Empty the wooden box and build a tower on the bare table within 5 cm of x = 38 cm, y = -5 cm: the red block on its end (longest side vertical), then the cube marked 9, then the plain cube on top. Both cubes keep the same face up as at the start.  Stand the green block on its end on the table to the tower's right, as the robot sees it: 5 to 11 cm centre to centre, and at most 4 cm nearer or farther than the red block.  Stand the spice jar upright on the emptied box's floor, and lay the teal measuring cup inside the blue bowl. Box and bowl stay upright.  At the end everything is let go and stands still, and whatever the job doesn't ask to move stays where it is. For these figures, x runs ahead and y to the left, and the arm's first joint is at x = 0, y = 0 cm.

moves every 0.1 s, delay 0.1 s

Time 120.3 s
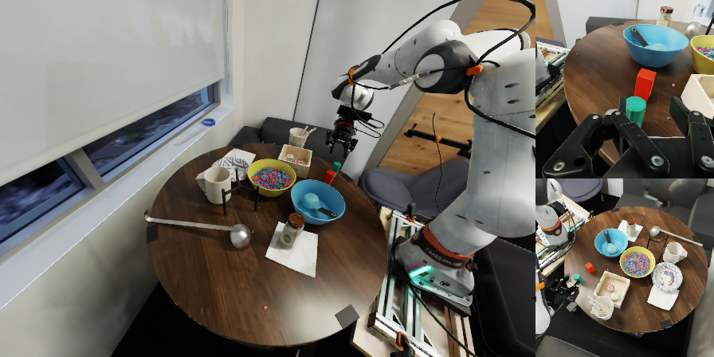C540 R584593409475540412403492523056e618503373

R492473497520477508500
R490477498521478508500
R488480499522478508500
R488482500522478508500
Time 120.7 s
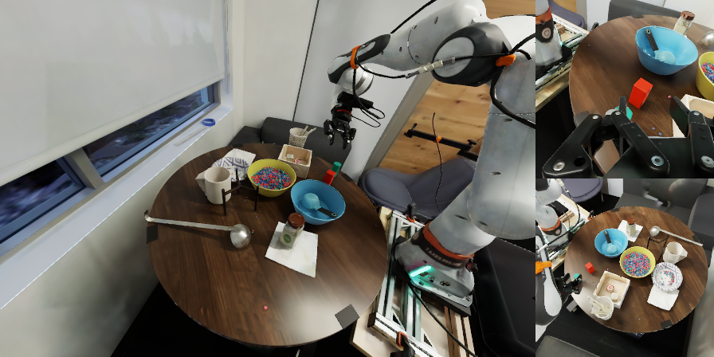C540 R581586408487551415402483504056e618498366

R486483501522478509500
R485484501521478509500
R483486501521478509500
R482488501521478509500
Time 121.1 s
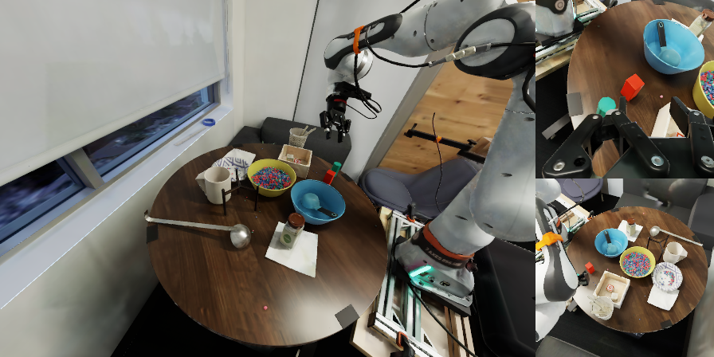C540 R574579408499568426405476479056e620492358

R481490501521478509500
R481492500521478509500
R481495500520478509493
R480497499520478509493
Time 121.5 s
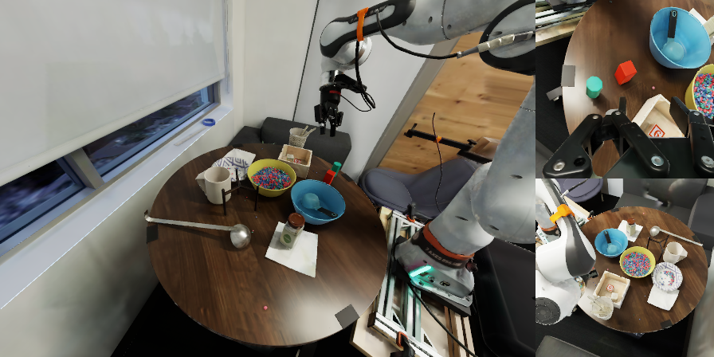C540 R566576409505579439412474459055e620489353

R480499499520477509494
R480501499520477509500
R480504499520477509500
R480506500520477509500
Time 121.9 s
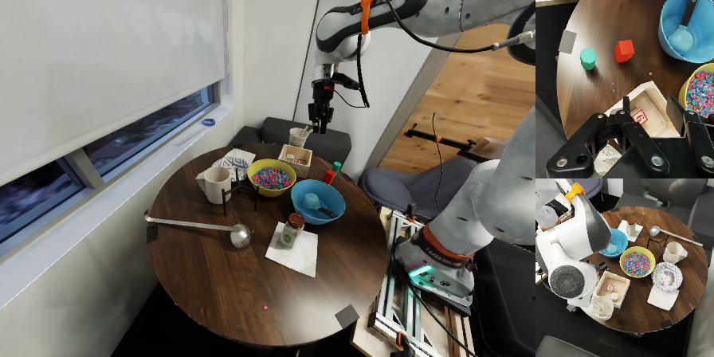C540 R556575409509590457426477437048e622486347

R482510500520477509500
R483512500520477509500
R485517499520477509500
R487519499520477509500
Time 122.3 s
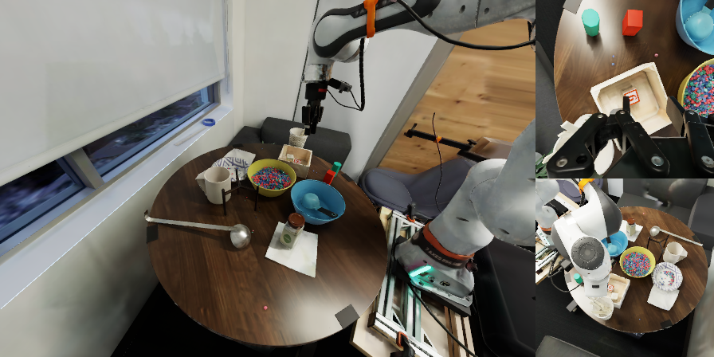C540 R549578410507596474439483422048e624484342

R492523498520476508500
R495526498520476508500
R500529497515481506500
R504529496510486504500
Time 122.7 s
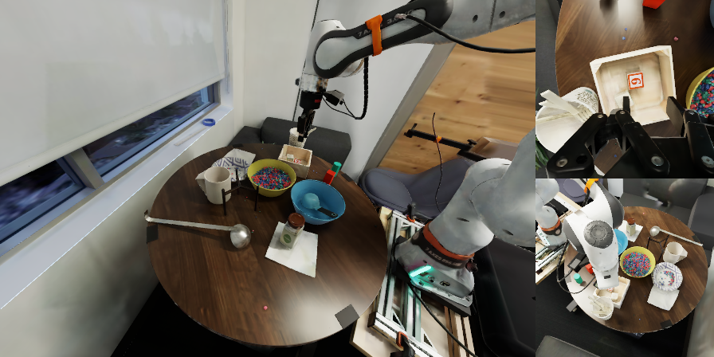C540 R544586411503600492455494411048e627483339

R506526497507490503500
R505522499505492502500
R504516500505493501500
R503513500504494501500
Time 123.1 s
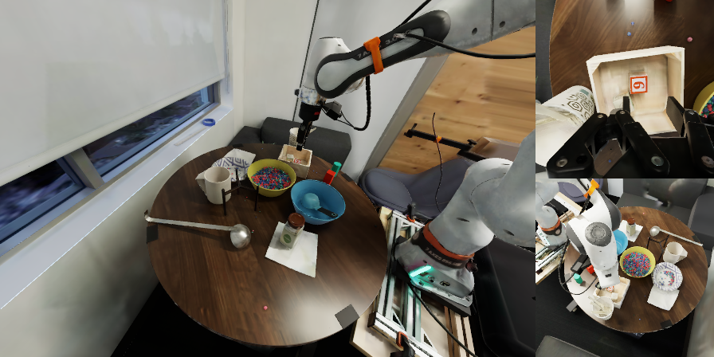C540 R544594410501600497461497408048e627482338

R502512501504494501500
R501512501504495500500
R500512502503495500500
R500512502503495500500
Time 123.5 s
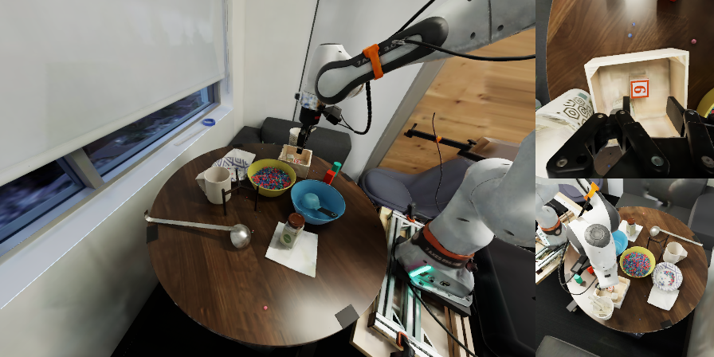C540 R545597409500600497461498408048e627482338

R499512503503495500500
R499510503503495500500
R499507502503495500500
R499505502503495501500
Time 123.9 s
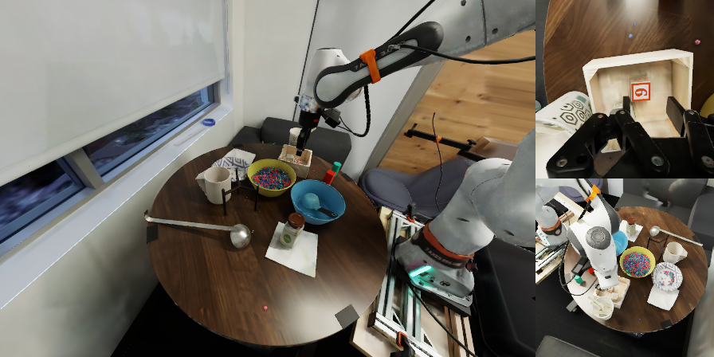C540 R545599409501600497461498408048e626483338

R499503502503495501500
R500503502503495501500
R500502502503495500500
R500502501502495500500
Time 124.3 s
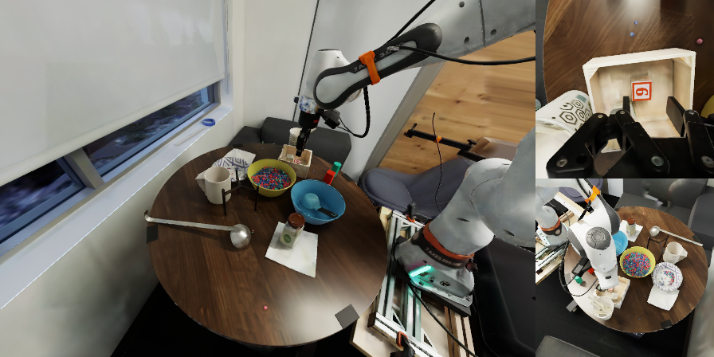C540 R545600410500600498462498408048e626483339

R501501500502497500500
hold
R502499501
R502498501
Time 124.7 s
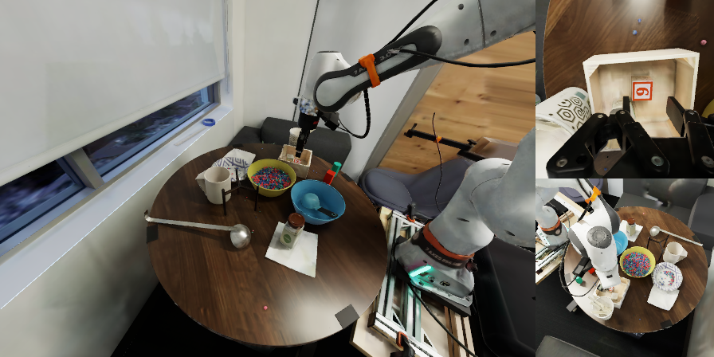C540 R544601410500600500465500406048e626483338

R501498501
R501498500
R501498499
R500498499
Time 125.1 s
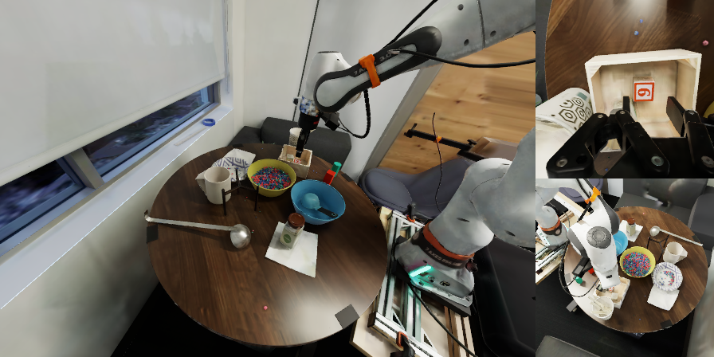C540 R545601410500600500465500406048e626483338

R500498499
hold
hold
hold
hold
